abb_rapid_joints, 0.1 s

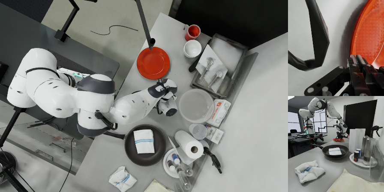R joints 2 61 19 -98 27 135 -49, 481 312 62, -41 51 -76, -49 57 65, 6. Camera 454 127 1080, -2 3 -100, 89 46 0
MoveAbsJ [1.8,60.5,19.3,-98.3,27.4,135.3,-49.2], vmax, fine, tool0;
g_MoveTo 6.3;

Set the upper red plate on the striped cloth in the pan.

MoveAbsJ [2.2,58.9,19.1,-100.2,27.1,135.9,-48.8], vmax, fine, tool0;
g_MoveTo 6.8;
